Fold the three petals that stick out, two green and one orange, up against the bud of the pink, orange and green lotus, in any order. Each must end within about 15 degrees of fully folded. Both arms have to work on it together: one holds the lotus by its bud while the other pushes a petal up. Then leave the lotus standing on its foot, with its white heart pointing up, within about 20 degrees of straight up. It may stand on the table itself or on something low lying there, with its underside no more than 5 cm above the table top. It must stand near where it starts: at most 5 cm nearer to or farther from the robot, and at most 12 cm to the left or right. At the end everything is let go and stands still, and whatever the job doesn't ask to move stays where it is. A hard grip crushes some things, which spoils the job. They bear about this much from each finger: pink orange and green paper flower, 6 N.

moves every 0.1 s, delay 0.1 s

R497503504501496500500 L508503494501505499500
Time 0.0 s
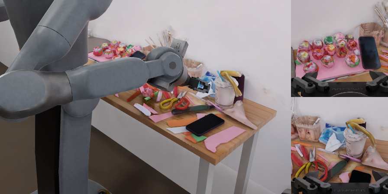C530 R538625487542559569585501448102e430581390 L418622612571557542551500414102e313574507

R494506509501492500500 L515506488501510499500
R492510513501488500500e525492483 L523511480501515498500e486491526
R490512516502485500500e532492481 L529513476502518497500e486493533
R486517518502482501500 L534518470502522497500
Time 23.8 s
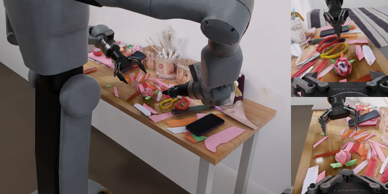C530 R512650525446546571580500560000e539546417 L489651552561541432422519441094e358605576

L504507496500499500477
L505509495500499500493
L507510491
L509511490
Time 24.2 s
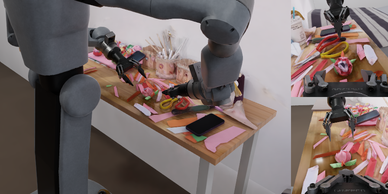C530 R512650525446545571580500560000e539546417 L491654550562541433422519440071e360607574

L512511487500499500482
L513512487500499500482
L513511485500500500487
L513511486
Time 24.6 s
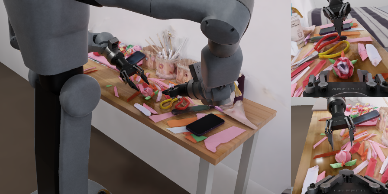C530 R512650525446545571580500560000e539546417 L496659544562541433423519439053e364609571

L511509489
L508508490
L505504495
L502501498
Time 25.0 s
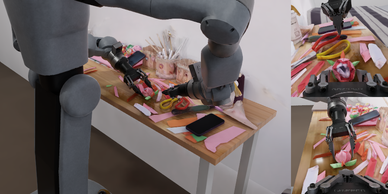C530 R512650525446545571580500560000e539546417 L500661540562540433423519439053e367611570

hold
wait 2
R500500500500500500509 L500501501500500500495
L500501501500500500495
L500500500500500500495
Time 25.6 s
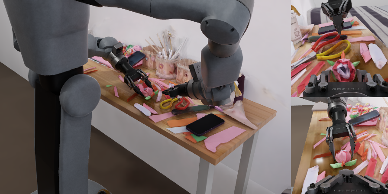C530 R512650525446545571580500560000e539546417 L500662541562541433423519439049e367611570

L500499500500500500495
L500500500500500500495
L500500500500500500495
L500500500500500500495
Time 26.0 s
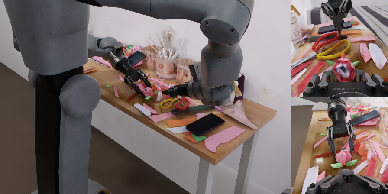C530 R512650525446545571580500560000e539546417 L500662541562541433423519439044e367611570

L500500500500500500495
L500500500500500500495
L500500500500500500495
L500500500500500500495
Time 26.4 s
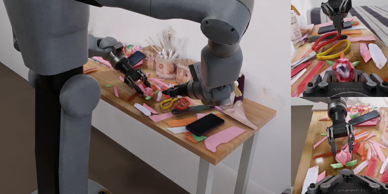C530 R512650525446545571580500560000e539546417 L500662541562541433423519439038e367611570

L500500500500500500495
L500500500500500500495
hold
hold
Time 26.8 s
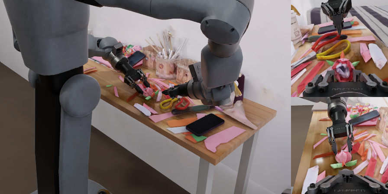C530 R512650525446545571580500560000e540546417 L500662541562541433423519439035e367611570

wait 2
R504499501 L500493500501500501500
R507499501 L500487500501500503500
R508501506 L499481500504500508500
R507503509 L499480500506499514500
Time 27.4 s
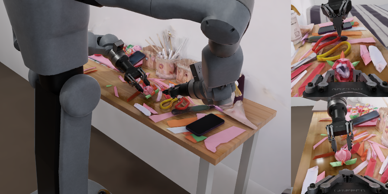C530 R513650525446545571580500560000e540546418 L499659541560547435422514439035e369610572

R500508515 L500480498508499517500
R495512519 L499484496508500518500
R490513519e502517512 L499490496507500515500
R490512518e500517509 L500494497506500512500
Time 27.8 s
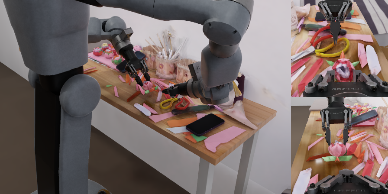C530 R511653533446545571579500561000e542549423 L499653541547567442422501438035e374608578

R494508510 L499498496502500506500
R498504503 L501498498
R502502499
R503502499
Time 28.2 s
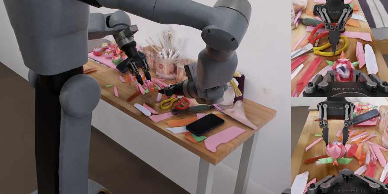C530 R509655535446545571580500561000e542553425 L499653540543571443421498438035e378607580

R502502499
hold
hold
hold
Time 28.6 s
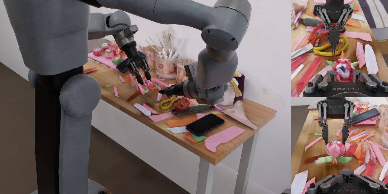C530 R509655535446545571580500560000e542553425 L499653540543570443422498438035e376608579

hold
L501501500497501493500
L502503501494501485500
L499511503493501484500
L499514504494501485500
L500515504494500487500
